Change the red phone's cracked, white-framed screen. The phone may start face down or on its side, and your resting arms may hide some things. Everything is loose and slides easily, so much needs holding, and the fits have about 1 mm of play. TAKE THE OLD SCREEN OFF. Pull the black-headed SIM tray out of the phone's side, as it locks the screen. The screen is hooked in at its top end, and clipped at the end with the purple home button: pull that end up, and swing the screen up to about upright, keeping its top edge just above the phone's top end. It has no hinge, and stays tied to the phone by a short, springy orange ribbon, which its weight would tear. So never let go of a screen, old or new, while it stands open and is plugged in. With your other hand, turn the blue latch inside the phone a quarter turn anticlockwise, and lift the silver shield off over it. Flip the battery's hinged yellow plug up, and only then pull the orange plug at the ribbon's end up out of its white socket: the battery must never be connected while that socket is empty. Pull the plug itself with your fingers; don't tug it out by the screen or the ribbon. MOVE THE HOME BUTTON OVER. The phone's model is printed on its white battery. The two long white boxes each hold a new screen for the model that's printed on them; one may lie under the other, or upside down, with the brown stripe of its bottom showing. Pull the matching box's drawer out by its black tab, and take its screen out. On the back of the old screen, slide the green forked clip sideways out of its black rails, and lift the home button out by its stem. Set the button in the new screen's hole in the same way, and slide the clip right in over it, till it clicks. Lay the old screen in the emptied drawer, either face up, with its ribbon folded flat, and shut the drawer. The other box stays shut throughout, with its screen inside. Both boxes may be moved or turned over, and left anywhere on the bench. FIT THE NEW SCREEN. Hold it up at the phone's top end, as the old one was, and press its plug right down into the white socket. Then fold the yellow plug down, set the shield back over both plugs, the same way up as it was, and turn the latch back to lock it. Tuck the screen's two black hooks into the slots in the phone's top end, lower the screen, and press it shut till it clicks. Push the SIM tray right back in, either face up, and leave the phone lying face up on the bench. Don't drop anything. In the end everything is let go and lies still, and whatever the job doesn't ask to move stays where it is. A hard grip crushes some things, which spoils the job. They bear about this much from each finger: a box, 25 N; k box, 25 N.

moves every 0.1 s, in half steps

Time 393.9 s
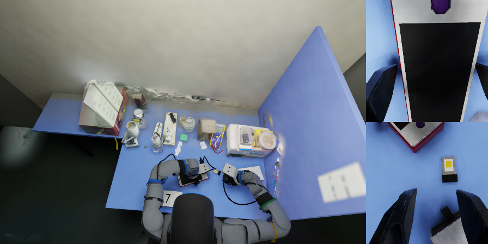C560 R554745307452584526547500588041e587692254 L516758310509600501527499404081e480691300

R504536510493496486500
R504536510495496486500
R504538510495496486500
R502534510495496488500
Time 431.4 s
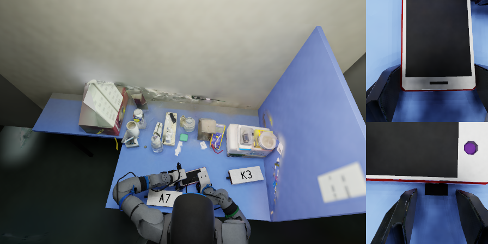C560 R525757301486585550597500526039e562723251 L503758306561578515525499403069e441698283

R501504486
R501504484
R501504484498500502500
R501502484
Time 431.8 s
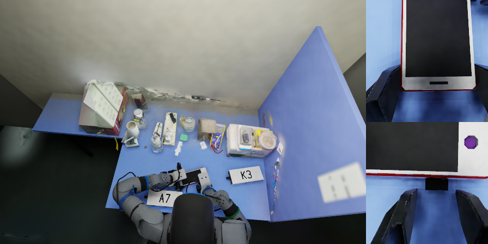C560 R526757299486585550597501526039e563723250 L503758306561578515525499403069e441698283

R501502486
R501502486
R501504486
R503504484
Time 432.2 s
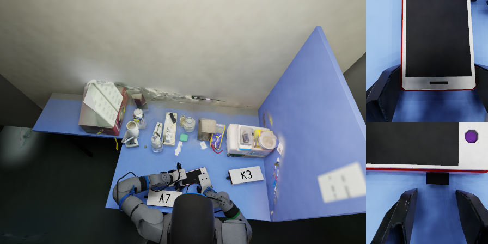C560 R526757298485585550597501526039e563723249 L503758306561578515525499403069e441698283

R501504488
R502504490
R502504492
R500504492
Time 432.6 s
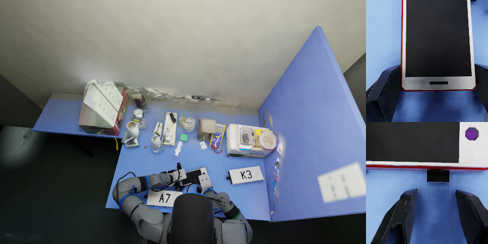C560 R526757297485585550597501526039e563722248 L503758306561578515525499403069e441698283

R502504494
R502506494
R500504494
R500504496
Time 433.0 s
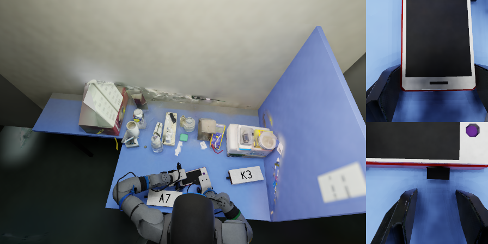C560 R526757297486586550597501526039e563722248 L503758306561578515525499403069e441698283

hold
hold
hold
R500500500500500500469
